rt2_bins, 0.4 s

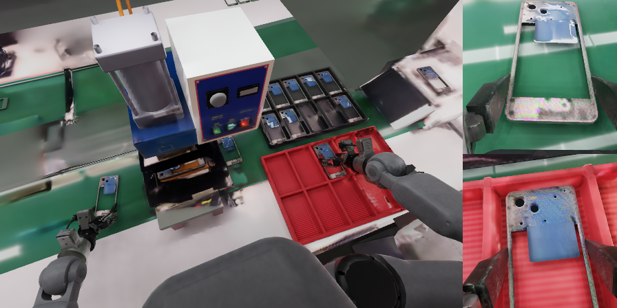R 374 -550 16, 57 -3 -82, -6 -100 0, 76. L 485 376 9, 80 -17 -57, -20 -98 0, 76. Camera 95 -4 880, 44 -16 -88, -34 -94 0

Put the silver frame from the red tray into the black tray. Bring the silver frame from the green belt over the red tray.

0 134 124 161 128 129 128 70 112 128 160 127 130 116 71
